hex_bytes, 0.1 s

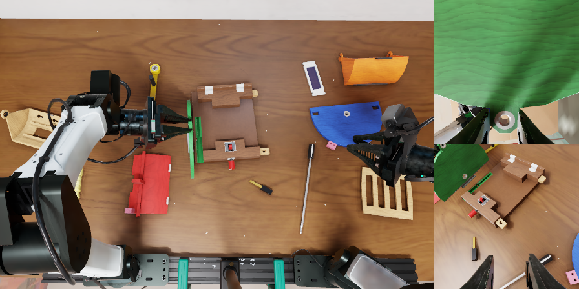R 279 554 186, -70 54 46, 65 21 73, 23. L -71 611 254, 94 32 9, -7 -6 100, 20. Camera 786, 0 95 32, 100 0 0

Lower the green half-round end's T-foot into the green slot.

800800800800800800C128137FB8038057FD7EBEA8
